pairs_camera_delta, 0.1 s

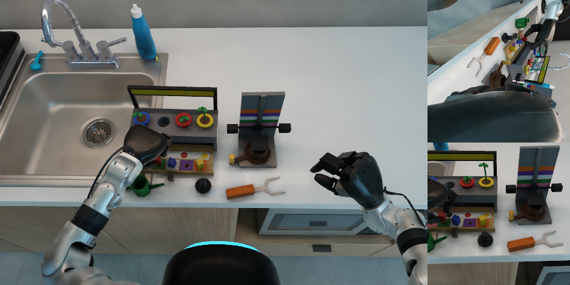R 218 65 654, -78 3 63, -48 -66 -57, 23, tips -43 69 120, -38 99 115, -61 44 48. L -141 37 763, 18 47 87, 67 -70 24, 21, tips 38 73 122, 39 99 116, 60 45 47. Camera 722, -2 -51 -86

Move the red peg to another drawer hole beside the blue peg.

R: position x=+0 y=+0 z=+0 rotation rx=+0.0 ry=-0.1 rz=+0.0 grip=+5 thumb thumb_x=+0 thumb_y=+0 thumb_z=+0 index index_x=+0 index_y=+0 index_z=+0 | L: position x=-1 y=+4 z=+0 rotation rx=+0.5 ry=+0.0 rz=-0.6 grip=-15 thumb thumb_x=+0 thumb_y=+0 thumb_z=+0 index index_x=+0 index_y=+0 index_z=+0
